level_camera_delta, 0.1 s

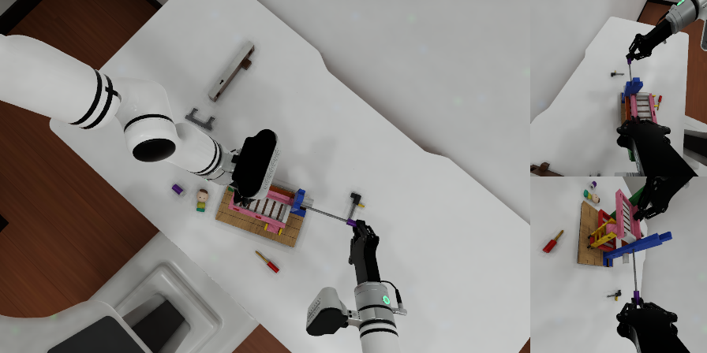R 191 715 -12, 6 64 77, 22 -76 62, 13. L -10 698 65, 37 92 -13, -34 0 -94, 7. Camera 843, 0 99 13, 100 0 0

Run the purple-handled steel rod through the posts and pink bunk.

R490500504500500500487 L500500500500500500493
